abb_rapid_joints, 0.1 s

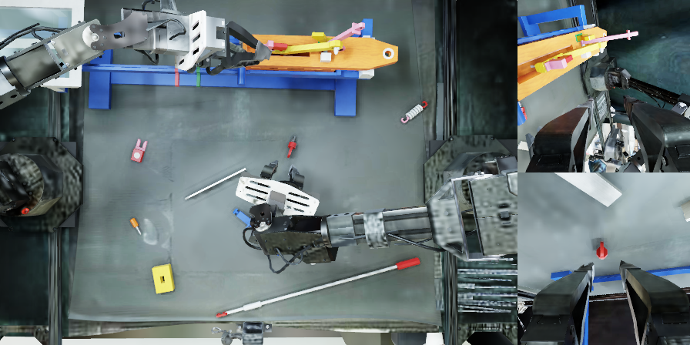R joints 9 26 3 -29 78 -51, 33 -65 58, 50 -16 -85, 31 95 1, 24. L joints 32 -3 14 -61 29 -12, 188 -14 294, 6 -91 -40, -10 -41 91, 30. Camera 10 -13 839, 2 0 -100, 0 -100 0
T_ROB_R: MoveAbsJ [9.5,26.1,3.2,-28.7,77.8,-50.9], vmax, fine, tool0;
T_ROB_R: g_MoveTo 24.2;
T_ROB_L: MoveAbsJ [32.4,-2.6,13.5,-61.5,28.6,-12.3], vmax, fine, tool0;
T_ROB_L: g_MoveTo 30.0;

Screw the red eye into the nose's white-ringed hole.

T_ROB_R: MoveAbsJ [8.5,26.1,4.3,-28.1,76.8,-49.5], vmax, fine, tool0;
T_ROB_L: g_MoveTo 30.1;
